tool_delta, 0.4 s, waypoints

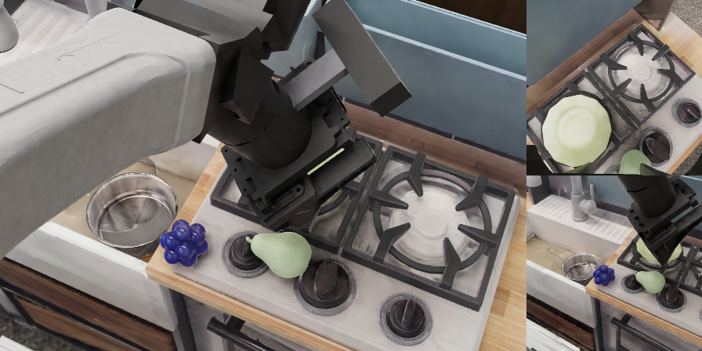R 21 529 319, 49 85 21, 39 0 -92, 53. Camera 606, 0 84 54, 100 0 0

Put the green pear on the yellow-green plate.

R486515481485498523502
